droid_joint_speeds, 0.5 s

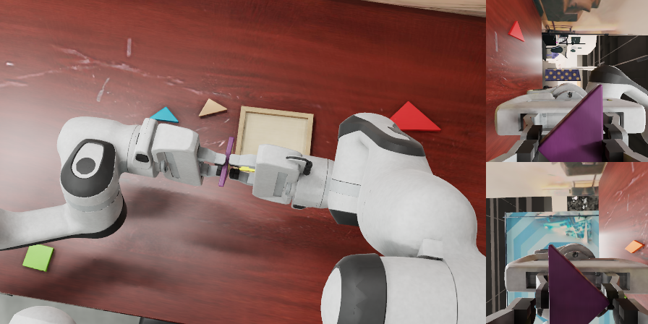R joints -11 19 15 -139 91 95 -23, 428 15 215, -1 100 2, 0 2 -100, 60. L joints 89 91 -73 -147 1 148 61, 429 43 210, -1 -100 0, 0 0 100, 47. Camera 91 -64 1226, 33 6 -94, 19 -98 0

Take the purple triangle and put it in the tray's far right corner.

[-0.01, 0.00, 0.02, 0.00, 0.00, 0.01, 0.00, 0.22, 0.00, 0.00, 0.00, 0.00, 0.00, 0.00, 0.00, 0.48]
